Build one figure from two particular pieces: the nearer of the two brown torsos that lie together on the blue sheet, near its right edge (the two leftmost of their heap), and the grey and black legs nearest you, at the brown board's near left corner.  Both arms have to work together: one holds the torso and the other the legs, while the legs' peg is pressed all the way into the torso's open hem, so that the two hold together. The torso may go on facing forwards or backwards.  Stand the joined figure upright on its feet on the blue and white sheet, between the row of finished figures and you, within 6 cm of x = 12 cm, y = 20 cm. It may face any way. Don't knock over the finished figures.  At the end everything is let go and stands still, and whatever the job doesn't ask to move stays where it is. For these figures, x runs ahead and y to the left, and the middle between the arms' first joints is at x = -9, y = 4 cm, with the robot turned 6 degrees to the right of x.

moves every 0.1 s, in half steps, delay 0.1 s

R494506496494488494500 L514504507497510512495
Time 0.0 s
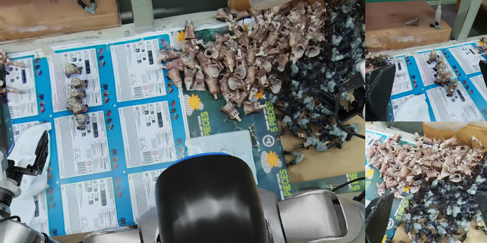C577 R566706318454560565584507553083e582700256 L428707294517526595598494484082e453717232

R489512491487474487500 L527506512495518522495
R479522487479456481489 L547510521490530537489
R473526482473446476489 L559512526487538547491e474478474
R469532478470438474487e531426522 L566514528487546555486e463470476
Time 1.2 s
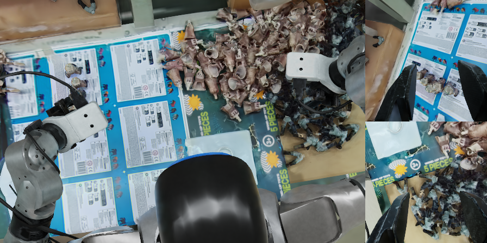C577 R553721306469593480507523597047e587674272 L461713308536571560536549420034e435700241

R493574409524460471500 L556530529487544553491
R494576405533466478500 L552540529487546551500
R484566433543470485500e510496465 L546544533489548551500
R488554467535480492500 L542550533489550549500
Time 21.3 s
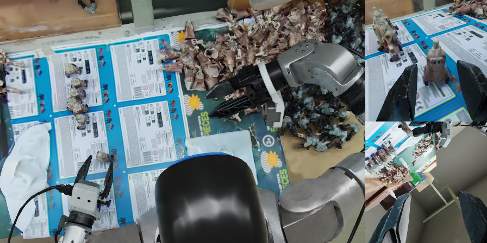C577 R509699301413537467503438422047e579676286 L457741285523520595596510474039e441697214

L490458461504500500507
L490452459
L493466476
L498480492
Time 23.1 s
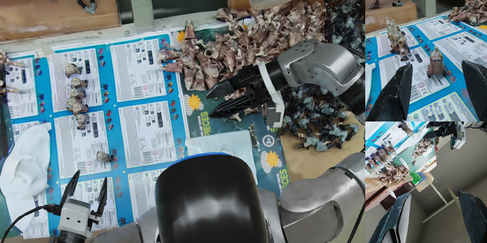C577 R509699301413537467503438422047e579676286 L455733277523519596596511475047e440689210

done
